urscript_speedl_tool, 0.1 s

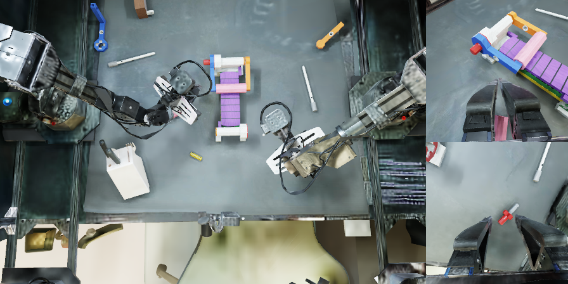R 212 939 167, 14 92 36, 81 -32 49, 37. L -52 975 340, 60 57 56, 69 -1 -72, 0. Camera 1039, -1 98 18, 100 1 0

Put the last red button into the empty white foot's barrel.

speedl(in_tool([-0.065, 0.003, 0.000, -0.05, 0.06, 0.70]), a=5) # right
rq_move(104) # right
speedl(in_tool([0.000, 0.000, 0.000, 0.00, 0.00, 0.00]), a=5) # left
rq_move(255) # left
